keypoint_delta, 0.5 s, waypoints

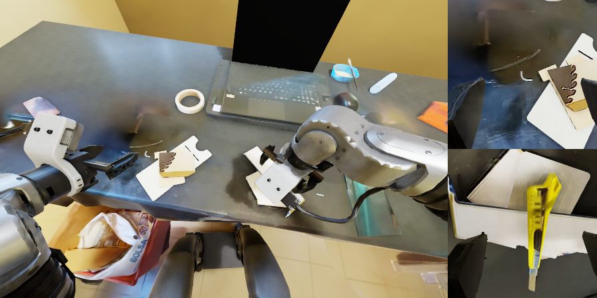R 144 325 95, 0 100 -4, -68 3 73, 80. L -212 282 128, 19 65 74, 98 -6 -20, 80. Camera 381, 4 89 45, 100 -5 0

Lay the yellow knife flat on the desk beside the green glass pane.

R504514515469502536528497477
